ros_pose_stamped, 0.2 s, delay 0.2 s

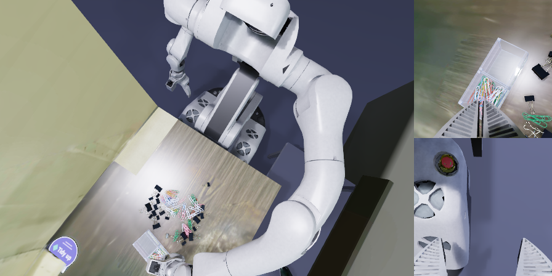R -17 -331 -233, 9 0 -100, 1 -100 0, 119. L 723 138 100, 38 -26 -89, -90 -32 -30, 5. Base. Camera 343 104 1047, -15 -10 -98, -55 83 0
right_pose: {position: {x: -0.0171, y: -0.3312, z: -0.2326}, orientation: {x: -0.999, y: -0.003, z: -0.047, w: 0.000}}
right_gripper: {position: 0.1191}
left_pose: {position: {x: 0.7233, y: 0.1378, z: 0.0999}, orientation: {x: -0.777, y: 0.583, z: -0.238, w: 0.013}}
left_gripper: {position: 0.0046}
base: {forward: 0.0000, left: 0.0000, turn_left: 0.000}

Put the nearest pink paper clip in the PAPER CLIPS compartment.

right_pose: {position: {x: -0.0170, y: -0.3312, z: -0.2326}, orientation: {x: -0.999, y: -0.003, z: -0.047, w: 0.000}}
left_pose: {position: {x: 0.7404, y: 0.1175, z: 0.0698}, orientation: {x: -0.770, y: 0.582, z: -0.260, w: 0.033}}
left_gripper: {position: 0.0035}
